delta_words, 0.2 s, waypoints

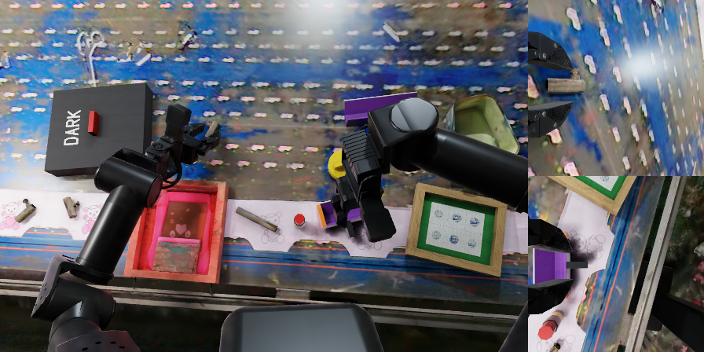R 136 886 159, 5 97 -25, -98 0 -22, 38. L -237 993 436, 32 72 62, 89 0 -46, 45. Camera 1015, -8 95 29, 100 8 0

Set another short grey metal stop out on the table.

R right 0 tipaway 0 open 1 L up 3 near 3 open 1
